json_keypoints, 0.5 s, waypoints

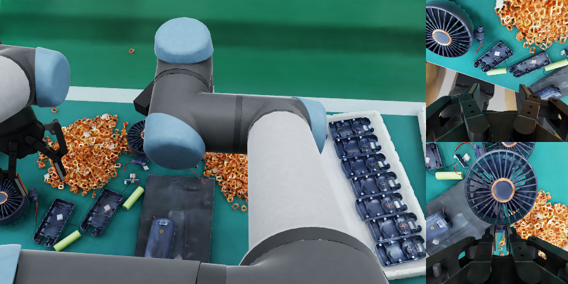R 329 -61 107, -1 -3 -100, 86 -52 1, 12. L 260 206 114, -50 -29 -82, 50 -86 0, 58. Camera -114 -116 838, 54 3 -84, 5 -100 0
{"right": {"points": [329.5, -57.3, 226.7, 314.9, -52.2, 106.6, 342.4, -68.8, 106.9]}, "left": {"points": [320.1, 240.9, 212.1, 280.0, 172.1, 114.2, 240.7, 239.4, 114.0]}}

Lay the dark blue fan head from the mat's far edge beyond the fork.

{"right": {"points": [283.1, -19.1, 208.3, 279.9, -19.6, 88.0, 287.8, -38.0, 89.5]}, "left": {"points": [320.1, 241.1, 212.2, 280.0, 172.4, 114.3, 240.7, 239.6, 114.1]}}
